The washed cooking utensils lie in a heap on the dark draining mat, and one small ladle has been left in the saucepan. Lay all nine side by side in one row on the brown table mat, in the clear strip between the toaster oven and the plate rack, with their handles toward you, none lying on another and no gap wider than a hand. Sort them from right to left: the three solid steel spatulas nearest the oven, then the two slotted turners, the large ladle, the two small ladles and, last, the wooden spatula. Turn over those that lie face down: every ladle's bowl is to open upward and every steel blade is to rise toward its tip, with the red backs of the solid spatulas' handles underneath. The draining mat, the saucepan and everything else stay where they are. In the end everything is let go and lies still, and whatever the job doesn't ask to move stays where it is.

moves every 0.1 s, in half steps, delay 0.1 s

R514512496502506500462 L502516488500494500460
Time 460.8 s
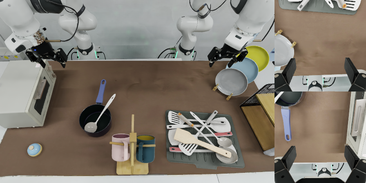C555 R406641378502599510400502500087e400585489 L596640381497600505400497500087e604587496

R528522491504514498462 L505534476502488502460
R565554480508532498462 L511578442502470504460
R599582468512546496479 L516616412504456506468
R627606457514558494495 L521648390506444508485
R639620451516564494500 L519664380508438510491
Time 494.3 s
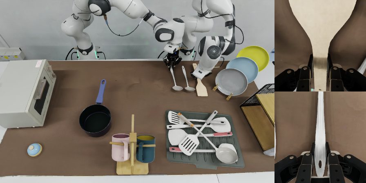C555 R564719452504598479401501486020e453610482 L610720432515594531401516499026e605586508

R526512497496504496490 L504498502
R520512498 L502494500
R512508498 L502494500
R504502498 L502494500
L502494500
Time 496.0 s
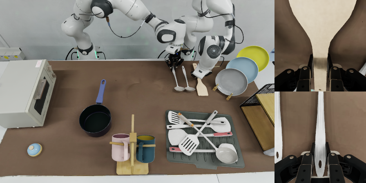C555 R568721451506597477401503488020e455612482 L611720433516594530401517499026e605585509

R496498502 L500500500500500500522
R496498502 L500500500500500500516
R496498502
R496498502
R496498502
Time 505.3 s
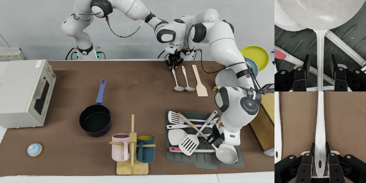C555 R568721451506597477401503488020e455612482 L596714317493600494421491439040e602634440

L500500502502500500460
L500498500500500500460
L500500498500500500476
L500500498500500500488
L500500498500500500488
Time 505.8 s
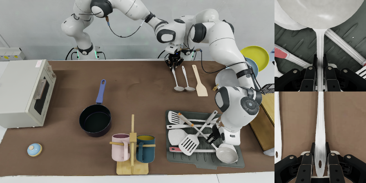C555 R568721451506597477401503488020e455612482 L596714317493600495421491439012e602634440

L500500498500500500487
hold
hold
hold
hold
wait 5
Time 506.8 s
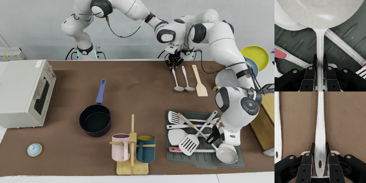C555 R568721451506597477401503488020e455612482 L596714317493600495421491439012e602634440

hold
L500492500
L500484500
L500452510
L502424518
L501414536
L503412552
L503438552
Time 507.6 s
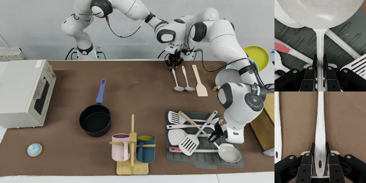C555 R568721451506597477401503488020e455612482 L596706317493600494421491439012e602632441

L501466548
L501488540
L499500532
L499502526
L499500522
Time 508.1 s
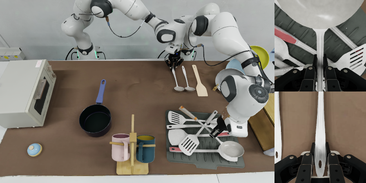C555 R568721451506597477401503488020e455612482 L597700321492600494422491439012e602625445

L500500520
L502506520
L502514520
L502520514
L502520508
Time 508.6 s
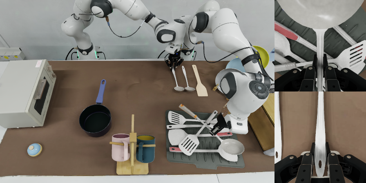C555 R568721451506597477401503488020e455612482 L596698323492600494422490439012e602622447

L502512500
L500504496
L500498494
L500498494
L500498494
L502498494
L502498494
L502498494
L502500494
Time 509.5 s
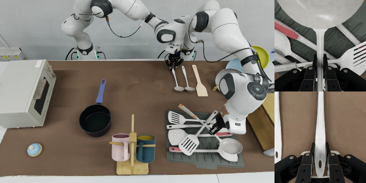C555 R568721451506597477401503488020e455612482 L596700324492600495422491439012e602621447

L502502496
L502504498
L502504498
L502504498
L502504498
L502504498
R500500500502502500490
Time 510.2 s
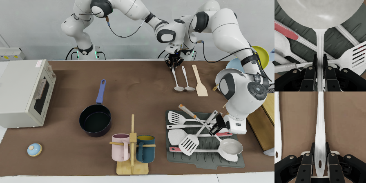C555 R568721451506597477401503488020e455612482 L596699323492600495422491439012e602622447

R498500500504504500490
R498500500506506500490
R498502500506508500490
R498504498506508500490
R498504498506508500490
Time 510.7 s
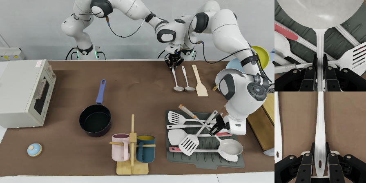C555 R568720451505598479401503490020e455612482 L596700323493600495421491439012e602622447

R498506498504506500490
R500506498504506500490
R500508498
R500508500
R498508500
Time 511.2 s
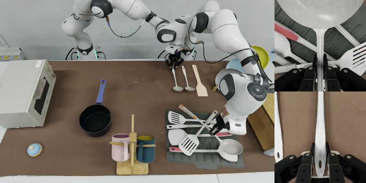C555 R568720451504598480400503492020e455612482 L596700323493600495421491439012e602622447

R498508500
R498506500
hold
hold
hold
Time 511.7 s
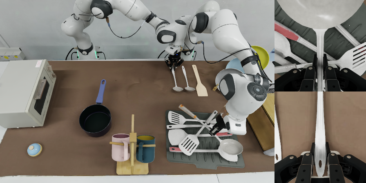C555 R567721451504598481400503494020e455613481 L596700323493600495421491439012e602622447

hold
R500498502500500500522 L492500518500504500490
R500498502500500500522 L481500534500506500490
R500498502500500500522 L458502577502516498490
R500496500500498500513 L433500616502522498490
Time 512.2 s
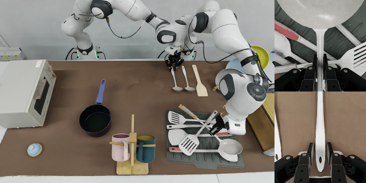C555 R567721451504598481400503494035e455613481 L596701324493600496420492440012e601621448

R498466500 L412496656502528498490
R494438500 L404492684502532498490
R460412503 L405490700502534496490
R422392506 L411494706502534496490
R378388501 L415498704500534496490
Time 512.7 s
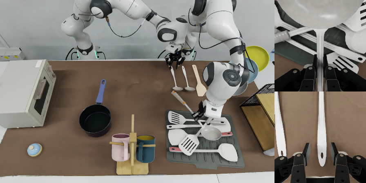C555 R568716452505598483400504496042e452610481 L580701346494600500411495455012e598605462

R342392496496494502500 L417500700500534498490
R314410482498494504500 L419502696500534498490
R301424469498494502500 L421502692500534498490
R295438455498494502500 L424502688498532496490
R295448447498494500500 L424502686498532496490
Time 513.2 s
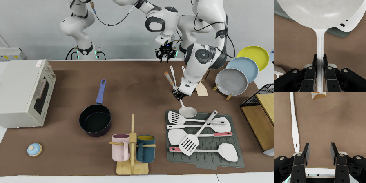C555 R545699449503599486400502495042e435595488 L562701379496600504403497476012e596592483

R297452445498494498500 L426506680498532498490
R299454443498494498500 L430508674496532498490
R301452441498494496500 L447532645496526498490
R303450443498496496500 L459554619496518500490
R305450445500496496500 L480578582496510502490
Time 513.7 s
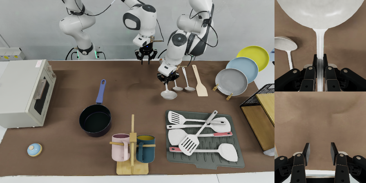C555 R512691437501599490400501493042e415585501 L546704408500600506400500496012e596587499

R305450449500496498500 L491594554
R305450451502496500500 L499584534
R309450455502494498500 L499572522
R311450458502494498500 L496550512
R313452458504494498500 L494534508
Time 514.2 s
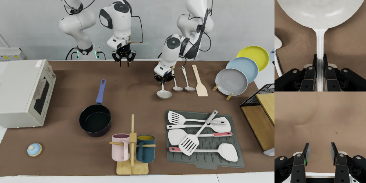C555 R475682422500600493400500492042e400583514 L544718416500600505400500500012e595587499

R315454460504496498500 L496520508
R319454460504496498500 L496514508
R319456458502494498500 L496510508
R319456456502494500500 L496508508
R321456456502494502500 L498508508
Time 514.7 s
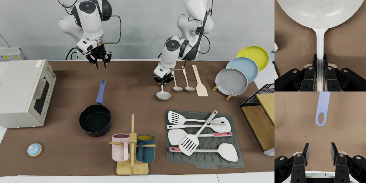C555 R446675413501600498400501492042e393584519 L544720416500600506400500500012e595588497

R327454454502494502500 L498508508
R349456458502492502500 L498508508
R371462465500492502500 L498506508
R405472476500494504500 L500502506
R432482482500494504500
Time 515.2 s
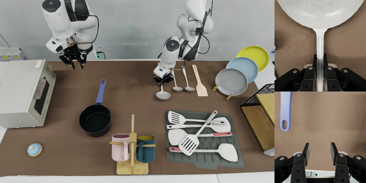C555 R418668404502600500400502491042e391584520 L544721417499600505400499499012e595588497

R458492491502494504500
R472498493502494504500
R478500495500494504500
R478502495500496504500
R478502495500496504500
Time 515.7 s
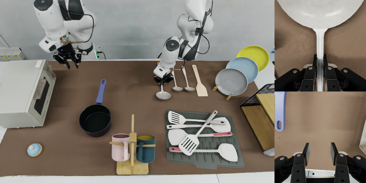C555 R414667403502600500400502491042e390584520 L544721417499600505400499499012e594588497

R478500495500496504500
R482500496
R490500498
hold
hold
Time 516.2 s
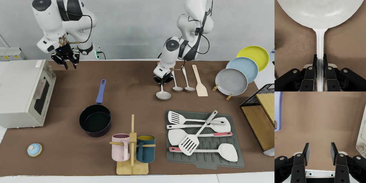C555 R411667402501600500401501489042e390584520 L544721417499600505400499499012e595588497

hold
hold
hold
hold
hold
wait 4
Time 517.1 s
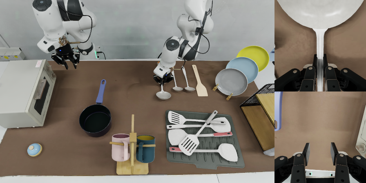C555 R411667402500600500401500489042e390584519 L544721417499600504400499499012e595588498

hold
L500500500500500500529
L500500500500500500529
L500500500500500500529
L500500500500500498519
L500502502502500498506
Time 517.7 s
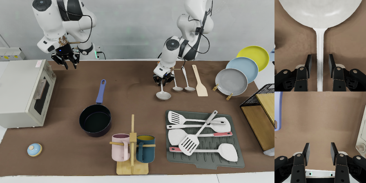C555 R411667402501600500401501489042e390584519 L544720417499600504400499499038e595588498

hold
hold
hold
hold
hold
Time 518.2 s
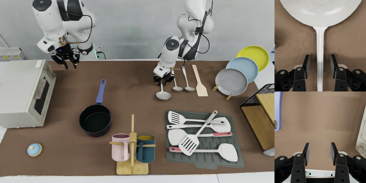C555 R411667402501600500401501489042e390584519 L544720417499600505400499498041e595588498

hold
L498500496
L498498496
L498494496
L498460494
L498426494
L509398476498506502500
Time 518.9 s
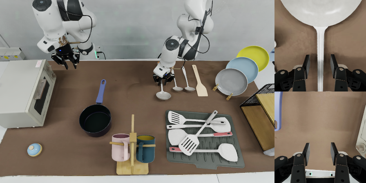C555 R411667402501600500401501489042e390584519 L544719417500600506400500499041e595588499

L517384462498510502500
L538398431496522504500
L554420405498532504500
L571450370498542504500
L580474346500548502500
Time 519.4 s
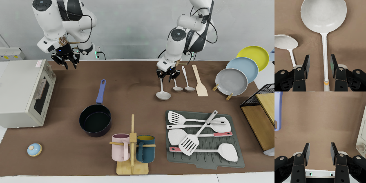C555 R411667402500600500401501489042e390584519 L548700407500600503400500508041e598587503

L580492328500552502500
L576504318502554500500
L572508312502556500500
L571506310502556500500
L571504308502556502500
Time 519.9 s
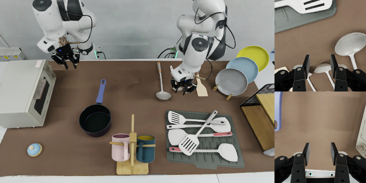C555 R411667402500600500401501489042e390584519 L567694376501600500409501541041e598592486

L573500308502556502500
L572506312500554502500
L570514314500550502500
L560542333500538502500
L552566349500526502500
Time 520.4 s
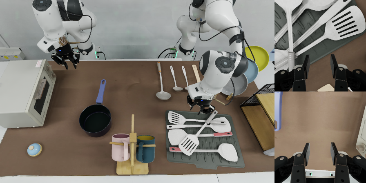C555 R411667402500600500401500489042e390584519 L580692348501600500424501565041e598603465

L535572383502518504500
L524566411502512504500
L511542440500510504500
L505520462500508504500
L503506478498508502500
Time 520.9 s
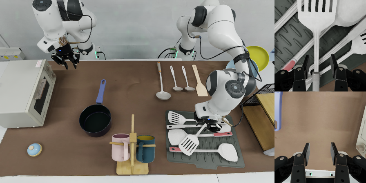C555 R411667402500600500401500489042e390584519 L586703331501600501428500569041e599618450

L502500484498508502500
L502502488500508502500
L500506490500508504500
L500508490500506504500
L500510492
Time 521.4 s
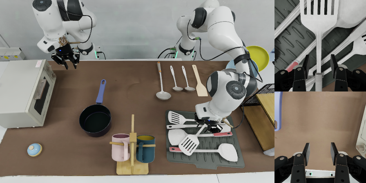C555 R411667402500600500401500489042e390584519 L587702330501600500429501571041e599619449

L498510494
L496506496
L494500496
L492498498
L492496500
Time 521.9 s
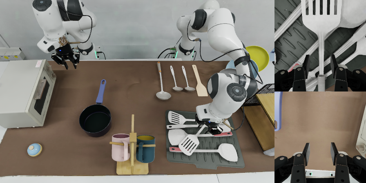C555 R411667402500600500401500489042e390584519 L587703329501600500430501572041e599621448

L492498502
L494500502
hold
hold
hold
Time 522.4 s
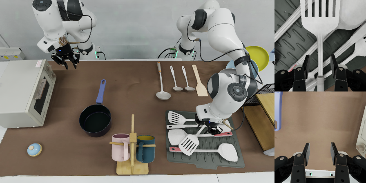C555 R411667402500600500401500489042e390584519 L587703329500600500430500572041e599621448

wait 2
L500512502
L502524502
L502544502
L502560504
L502558504
L502552504
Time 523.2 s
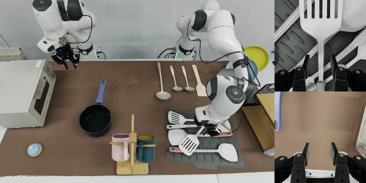C555 R411667402500600500401500489042e390584519 L587708329499600500430500571041e600622447

L502534504
L502522504
L500510506
L500504506
L500504506
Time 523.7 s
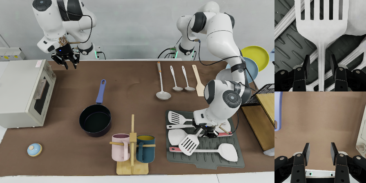C555 R411667402500600500401500489042e390584519 L586714329499600500430499571041e600623446

L502504506
L502504506
L502504506
L502502506
L502500506
L502498504
L502496504
L502494504
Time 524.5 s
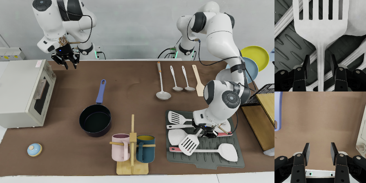C555 R411667402500600500401500489042e390584519 L586715329499600500430499571041e600623446

L502494504
L502494504
L502496504
hold
hold
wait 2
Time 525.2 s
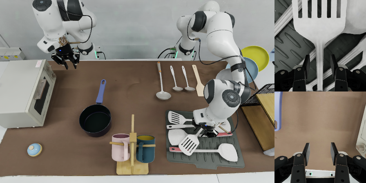C555 R411667402500600500401500489042e390584519 L587714330499600500430499571041e600622447

hold
hold
L500500498500500498460
L500500498500500498460
L500500498500500498460
L500500498500500498476
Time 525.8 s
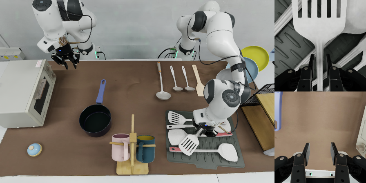C555 R411667402500600500401500489042e390584519 L587714330499600500430499571019e600622447

L500500498500500498486
L500500498500500498486
L500500498500500498486
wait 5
L502500498
L502500498
hold
hold
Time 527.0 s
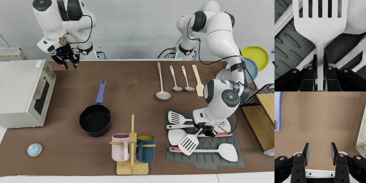C555 R411667402500600500401500489042e390584519 L586714330500600500431500572013e599622447

hold
L502498498
L502494498
L502464506
L502436512
L503424532
L505420548
L505442548
L503468542
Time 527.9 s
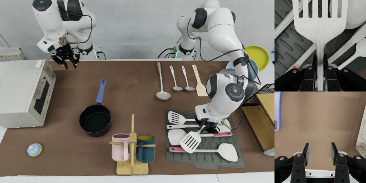C555 R411667402500600500401500489042e390584519 L587703331500600499431501572013e600619449

L503490534
L503502526
L501506522
L502502518
L502498514
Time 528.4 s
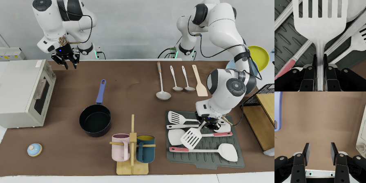C555 R411667402500600500401500489042e390584519 L587702334501600501430500572013e600615452

L502496510
L500496506
hold
hold
L500502496
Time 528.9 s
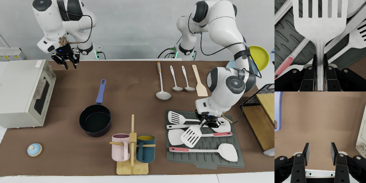C555 R411667402500600500401500489042e390584519 L587701336501600500430500572013e600613454

L498502496
L498502496
L496502496
L496502496
L496502496
L496502496
R514500498500500492500 L482496506504496510490
R530498499502500484500 L470488515506492518490
R570498496505498462500 L433470544513482540490
R606496492507498442500 L404450572521474557490
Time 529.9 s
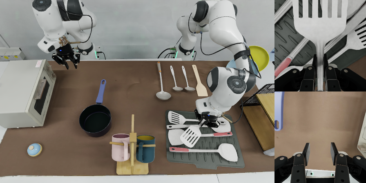C555 R413667403504600501401504490042e390584519 L585701337496600501428496570013e601612454

R628494485508498428500 L384432597526470571490
R637496477506498424500 L375420613530466575490
R639500469506498422500 L373416621532466579490
R641506467508500422500 L371418625532464579490
R639512467508500422500 L371420627532464579490
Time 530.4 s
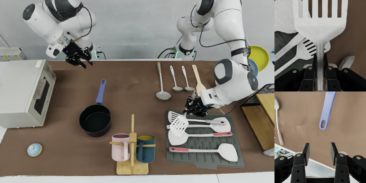C555 R439663404549587507414549490042e388584515 L562690350450586510428452550013e605606461

R637516465508502424500 L371422627532464579490
R635516465506502424500 L373422627530464577490
R635514465506502426500 L375422625528466577490
R633514469508502426500 L379422623526464577490
R631512469508502424500 L381422621524464577490
